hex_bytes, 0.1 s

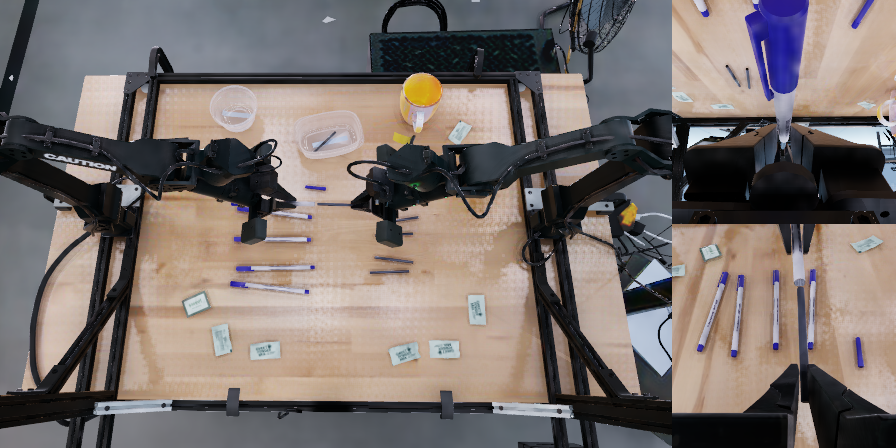R 34 818 304, -77 64 3, 3 0 100, 4. L -92 818 307, 76 65 -1, 1 0 100, 8. Camera 972, -1 95 31, 100 1 0

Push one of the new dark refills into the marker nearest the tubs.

81280080C800800800FFF800800800800800800FFF
